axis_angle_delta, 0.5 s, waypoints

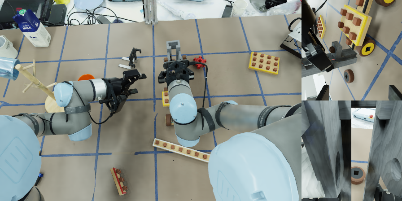R 634 -91 115, 84 0 -55, 5 -100 7, 48. L 572 47 113, 39 -75 -53, -26 46 -85, 87. Camera 177 -20 802, 42 4 -91, -2 -100 -5

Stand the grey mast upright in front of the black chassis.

right position: -0.9 0.9 -0.3; rotation: 0.78 -0.56 -0.29 4.3; gripper: 0.7
left position: 0.0 -0.1 0.0; rotation: 0.41 0.88 0.25 0.3; gripper: 8.8
